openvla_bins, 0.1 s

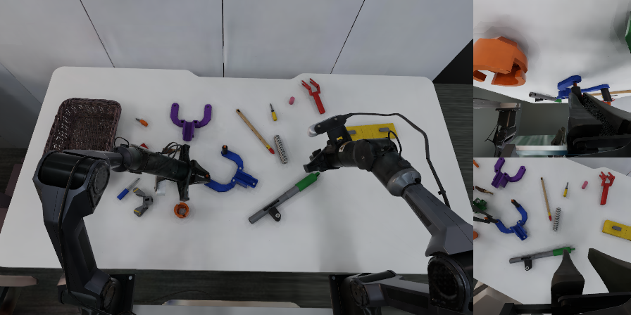R 223 -5 809, -21 3 98, 90 -39 20, 39. L -97 60 910, 69 26 67, -5 -91 41, 17. Camera 903, 3 -41 -91

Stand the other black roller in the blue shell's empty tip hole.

128 128 128 128 128 128 103 128 128 129 128 128 128 0
